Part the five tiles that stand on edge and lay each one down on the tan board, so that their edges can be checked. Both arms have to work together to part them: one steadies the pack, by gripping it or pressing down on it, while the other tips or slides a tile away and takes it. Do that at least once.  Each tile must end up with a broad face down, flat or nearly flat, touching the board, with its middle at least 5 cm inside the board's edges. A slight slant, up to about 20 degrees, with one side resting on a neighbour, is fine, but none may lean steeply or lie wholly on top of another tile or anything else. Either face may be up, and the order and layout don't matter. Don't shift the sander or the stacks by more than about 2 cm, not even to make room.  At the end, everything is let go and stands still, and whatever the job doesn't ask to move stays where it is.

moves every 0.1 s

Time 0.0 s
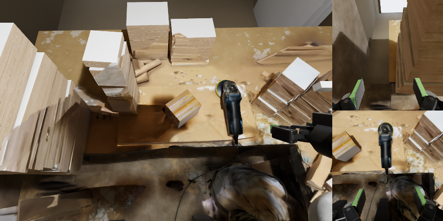C568 R582617289500589547600497506087e574571139 L328613246493553585600500508087e426589117

L510498496498495496500
L520496492495489492500
L531494487492483488500
L539494483490480486500
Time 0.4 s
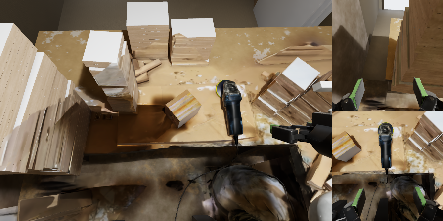C568 R582617289500589547600497506087e574571139 L332612245490557582598493517087e432587119

L544496481490478485500
L545497481490477485500
L547496482491477485500
L550494484492478485500
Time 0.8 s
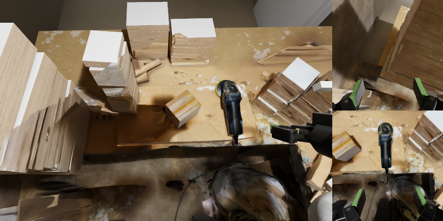C568 R582617289500589547600497506087e574571139 L344611241483569571590481540087e451586126

L552493486493478485500
L554494487494478485500
L557495488493478486495
L559497488493477486495
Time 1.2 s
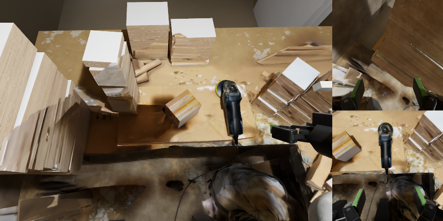C568 R582617289500589547600497506087e574571139 L357609238481577561577473557087e464590131

L562498489493477486492
L564500490493477487500
L569502493493477487491e542543521
L573502494492477487494e538543521
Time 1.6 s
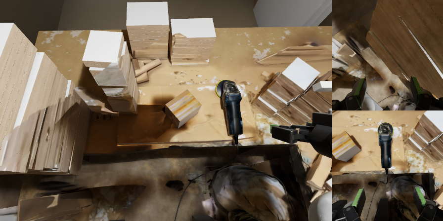C568 R582617289500589547600497506087e574571139 L375610237482585550558468575079e474599135

R490504507498500500495 L575502495492477487489
R480508515495500500495 L576501496492476487494
R465513526491500500487 L577501497492476487489
R452517537488501501492 L578501498492477487494
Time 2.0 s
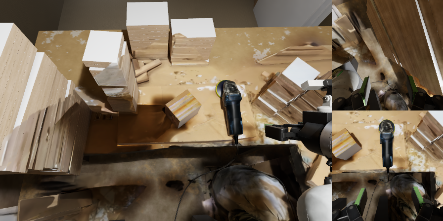C568 R579620289501590544600496507082e574568141 L399611237486592537535469588068e482609140

R444517547486501502484 L580504502493477487489e510526505
R441519552485501502491 L581506506494477488494e505524501
R440519555485501502483 L582511512497479489490
R440520555485501502491 L583515517499481490495
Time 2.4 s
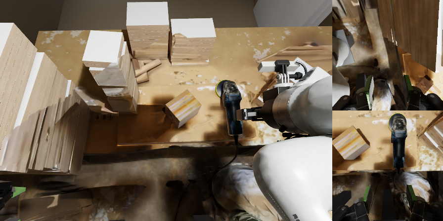C568 R562626301502595530600496507062e573554162 L425614241494596528507473596054e485615142

R440520554485501503483 L581520522503483492492e481528473
R440519551485501503491 L577523526506484495500e470523462
R440519549484502503483 L573528531509486497494
R440519547484502503492 L571530535512489498500
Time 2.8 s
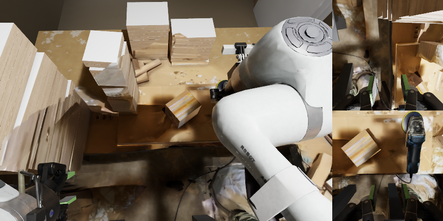C568 R546633314502598518600497508044e570545187 L448621251494595530490469595047e481621136

R441523545485507503483 L565533540515490499495e466516466
R443527543485512503491 L558535544516490500500e476518478
R451532536488518503484 L554536547516490500500
R459535531490523503492 L553536548516490500500
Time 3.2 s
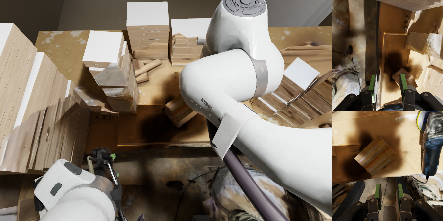C568 R530642325501600505600499496028e566545210 L468632265490590543482456588044e474626129

R470534524493526502488 L552534549516490501500e504512504
R478532518495527501494 L554531550517490502500e509508508
R483528514498528501491 L558530549516491501495
R486527512500528500500 L562532548515492500495
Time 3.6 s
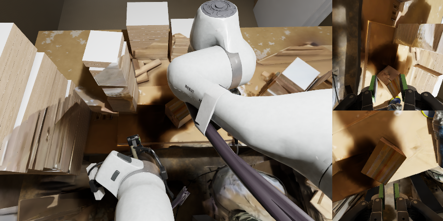C568 R524653329500600499595500469017e564548223 L483643279482581556476441577041e476631131

R488527511501528500492 L562532549514491499493e524499524
R489528510501527499495 L560531554514491500500e530497531
R490529510501527499491 L561531555514491499500
R491531510501527499495 L563532555513491498500
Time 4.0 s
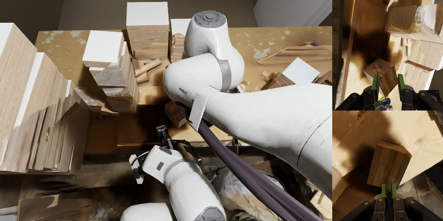C568 R521661331499600498583500444008e563550228 L500654294475571566472429565037e482634139

R492534510501527498491 L562531555513491498500e535505547
R493536510501527498500 L561530556514491500500e533509551
R495536508502521498495 L556530554514491501494
R497535507502514498500 L554530550513492501494
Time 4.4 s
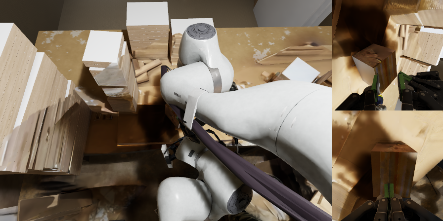C568 R519670332499600498568499427002e562552234 L516664307470563572466423554036e490637150

R499524505502508498500 L543528543511494502494e521511547
R501513504502504498500 L533527538510496502500e516510540
R501504503502502499499 L522524529507497502500
R502499503 L515521522505498501500
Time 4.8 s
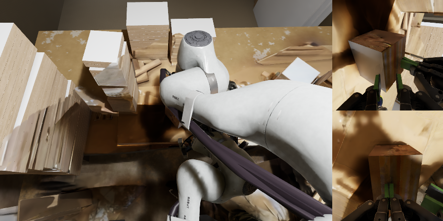C568 R518677333499600498564499423001e561554237 L528676318466558574464419547030e496639163

R501497503 L507510515504499501500e505500514
R501498502 L503501510505500502500e503499507
R501498501 L500496507504500501500
R501498500 L500494503
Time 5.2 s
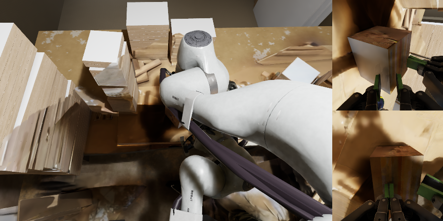C568 R518677334499600499563500422001e560554237 L529679321466556575465418545030e497639166

R501498499 L499493502
R501498499 L499493502
R502498499 L499494502
R502498499 L499496501
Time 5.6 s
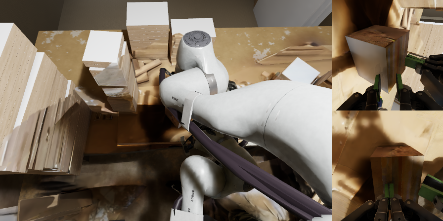C568 R518677334500600500563500422001e560554237 L529678321466555576465417544030e497639166

R501498498 L499497501
R501499498 L498498501
R501499498 L498499500
hold
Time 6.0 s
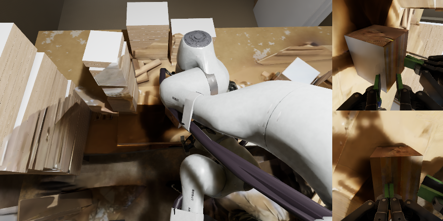C568 R519676334500600500563500422001e560554237 L529677322466555576465418544030e497638167

hold
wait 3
R500504498 L498504501
R501507496 L496507503
R501508497 L497510503
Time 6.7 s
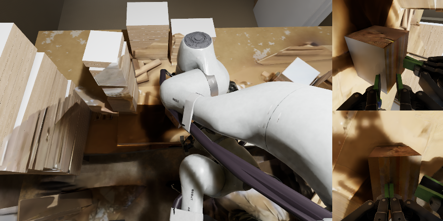C568 R519677333500600500563500422001e560554236 L529678322465555576465418544030e497638167

R501508498 L498512502e502489502
R500506500 L499512502e503487503
R500506501 L501513500
R500506502 L502513499
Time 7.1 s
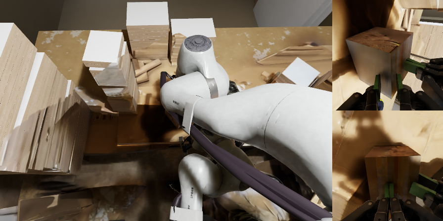C568 R519678332500600500563500422001e560554236 L528682322465554577466416543030e497637167

R500506502 L501511499
R499508502 L501510500
R499510503 L501512500e502493504
R499513503 L502513499e502492503
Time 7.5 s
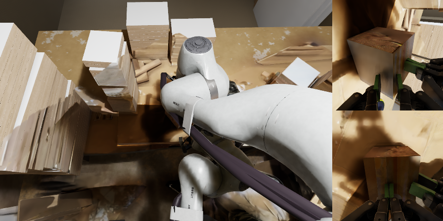C568 R519679332500600500563500422001e560554236 L528682322465553577466416543030e497636167

R499516503 L503513498
R499516503 L507513492
R499516503 L510512488497499498500
R500516502 L513512483497499498500
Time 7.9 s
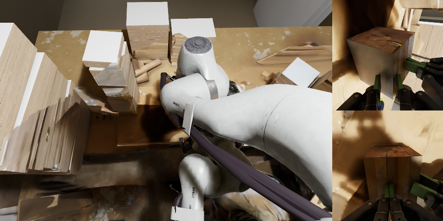C568 R519679332500600501563501423001e560554236 L528682322465553578466416542030e497635166

R500516502 L517511479497499498500
R500516502 L518511477497499499500
R500516502 L518510476497499499500
R500516502 L515509479497499499500
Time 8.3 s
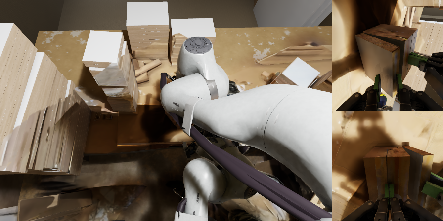C568 R519679332500600501563501423001e560554236 L532682317466553578466416542030e497635164

R500516502 L512509483497499499500
R500516502 L507506489497498499536
R500516502 L503503494497498499536
R500516502 L500504499498498499531
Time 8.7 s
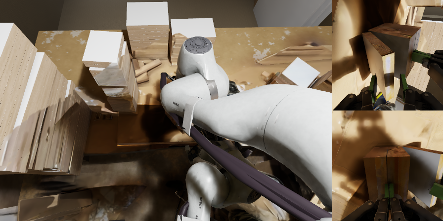C568 R519679332500600501563501423001e560554236 L534683315466553578466416543050e496634163

R500516502 L499505501498498499518
R500516502 L501511499498498500491
R500516502 L503517497498498500485
R500516502 L507522492498498499473
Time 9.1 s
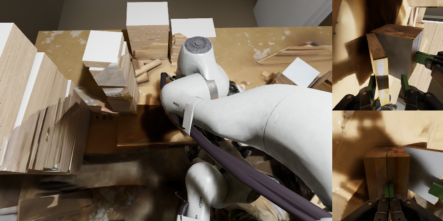C568 R519679332500600501563501423001e560554236 L534685314466554577466417544048e496635163

R500516502 L510524489499498499485
R500516502 L511522489499498500477
R500516502 L510519491500499500489
R500516502 L508513495502499500467
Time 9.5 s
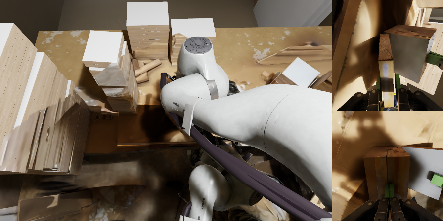C568 R519679332500600501563501423001e560554236 L536691311466557575465418546024e496636163

R500516502 L505509498503500500475
R500516502 L503505499503499500477
R500516502 L503503500502499500481
R500516502 L503503500502499500481
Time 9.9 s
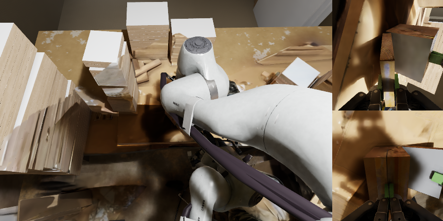C568 R519679332500600501563501423001e560554236 L537692311466556576466418545020e495639162

R500516502 L502503500501499500481
R500516502 L502503500
R500516502 L502503500
R500516502 L500503501
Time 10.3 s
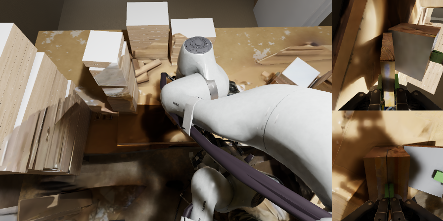C568 R519679332500600501563501423001e560554236 L539692310466556575464418545020e495641162

R500516502 L497503502
R500516502 L495498500
R500516502 L495493497502500503490
R500516502 L493484487505501504490
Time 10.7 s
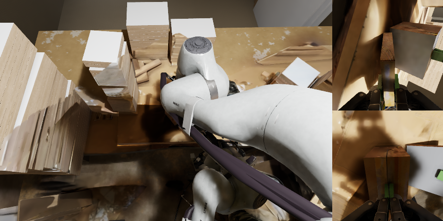C568 R519679332500600501563501423001e560554236 L540691308467557575463419545020e494641161

R500516502 L490476480509501505490
R500516502 L476470470514506507490
R500516502 L460467464518511508490
R500516502 L439471462517516508490
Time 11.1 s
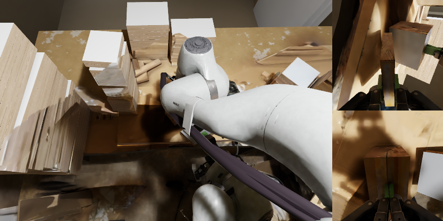C568 R519679332500600501563501423001e560554236 L540686298472552580466416543020e489641150

R500516502 L424475463515520507490
R500516502 L409482471505522506490
R500516502 L403488476495523504490e471407460
R500508502 L402498486488517503490e498369495
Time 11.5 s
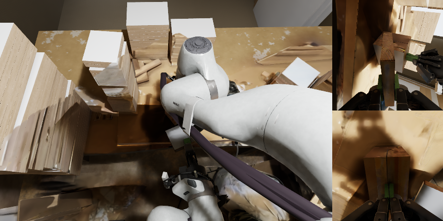C568 R519679332500600501563501423001e560554236 L519678292489540591479410537020e476639134

R500499502 L406514489482511503490
L434524486480506501490
R500497502 L444529496480502499490e534334593
R500495501 L447527509483499497490
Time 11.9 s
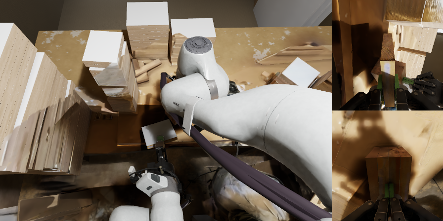C568 R519679332500600501563501422001e560554236 L495680294490545589485411543020e483611142

R500495501 L451524519486497496490
R500496501 L458520525488497495490e513405623
R500497501498501499540 L475515522490498494490e503434597
R500498500498501499540 L489512518492500494490
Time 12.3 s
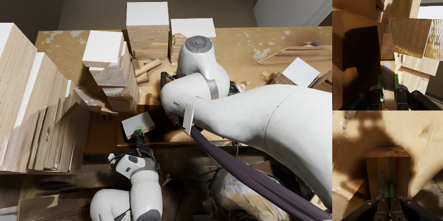C568 R519678332499600501563501422009e561554236 L474685305481550584481414547020e491591172

R500498500498501499540 L501509511494502494490
R500498500498500499540 L511508507496503494490
R499498501499500499540 L519509503496504493490e495484523
R499498502499500500540 L523510502497505492490e495486520
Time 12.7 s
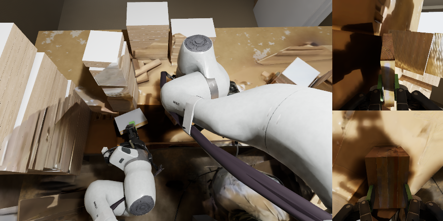C568 R519678332500600500563500422055e561554236 L468687310478552582480415548020e492590182

R499499502499500500532 L525506500498505492490
R499501501499500500519 L523502498499505493490
R499502501500500500506 L523499497499505494490
R499503501 L523499497499505494490
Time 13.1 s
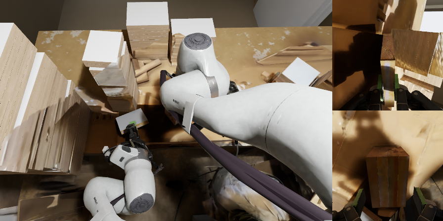C568 R519677332500600500563500422087e560554236 L468689311479553582479416550020e492590183

R499503501 L523499497499505494490
R499503501 L523499497499505494490
R499503501 L520499496499504494490
R499503501 L517500495498503495490
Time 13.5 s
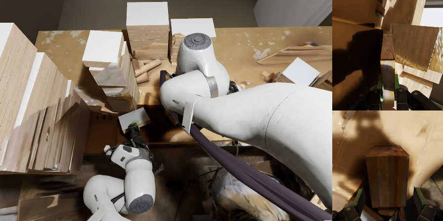C568 R519677332500600500563499422087e560554236 L471689311482552583479415549020e492589184

R499503501 L513501494497502496490
R499502501 L509501495497501497490
R499501502 L505500496
R499500502 L501500498
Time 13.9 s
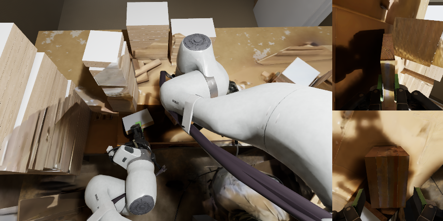C568 R519678332501600499563499422087e560554236 L474689310485555582476417551020e491587185

R499500502
L497501499
L497501499
L497500499
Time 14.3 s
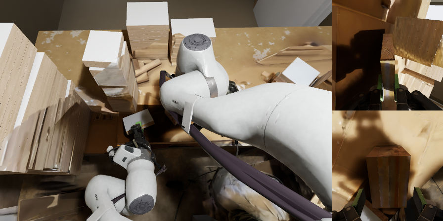C568 R519677332500600500563500422087e560554236 L474689310486555582475418551020e490585186

L497500500
L497500500
L498500500
hold
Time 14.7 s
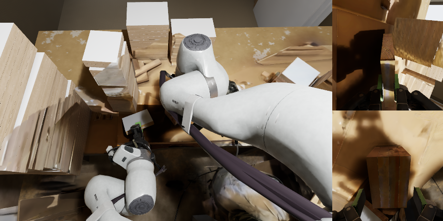C568 R519678332500600500563500422087e560554236 L474689310485556582477418552020e490585186

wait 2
R500506500500501500500 L499505500
R500512500 L498511499
R500518501 L499514498501500500514
R501521500 L499514498
R501522500 L499514501502499500512e512524493
